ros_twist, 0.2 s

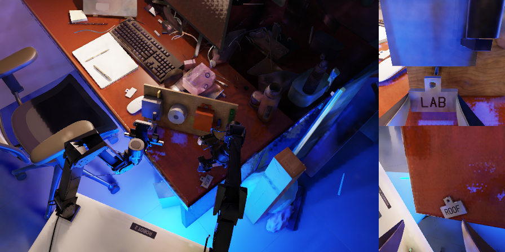R 331 -148 98, -25 41 -88, 72 -52 -45, 73. L 441 156 42, 97 11 -20, 12 -99 -1, 55. Camera -153 -269 1244, 47 19 -86, 37 -93 0

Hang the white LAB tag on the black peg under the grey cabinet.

right_twist: {linear: {x: -0.019, y: -0.007, z: -0.045}, angular: {x: -0.20, y: -0.39, z: 0.49}}
right_gripper: {position: 0.074}
left_twist: {linear: {x: 0.000, y: -0.001, z: 0.002}, angular: {x: 0.00, y: 0.00, z: 0.00}}
left_gripper: {position: 0.014}
